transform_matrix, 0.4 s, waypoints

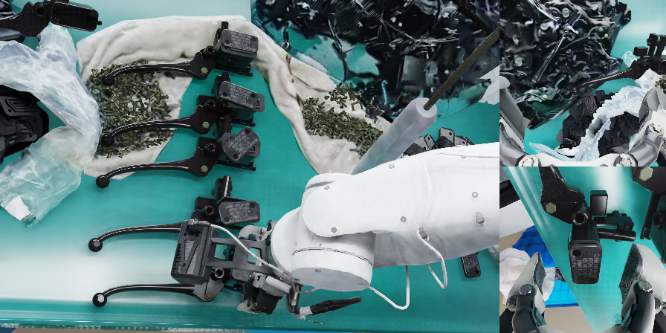R 262 -143 60, 0 -1 -100, 95 -31 0, 82. L 556 240 226, 79 -14 -59, -17 -99 0, 120. Camera 152 186 858, 28 -39 -88, -13 -92 36
right matrix: 0.312 0.950 -0.003 0.262 0.950 -0.312 -0.005 -0.143 -0.006 -0.001 -1.000 0.060; gripper: 0.082
left matrix: 0.586 -0.169 0.793 0.556 -0.098 -0.986 -0.137 0.240 0.805 0.002 -0.594 0.226; gripper: 0.120

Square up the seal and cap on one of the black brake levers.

right matrix: 0.315 0.949 -0.005 0.261 0.949 -0.315 -0.003 -0.143 -0.004 -0.004 -1.000 0.060; gripper: 0.033
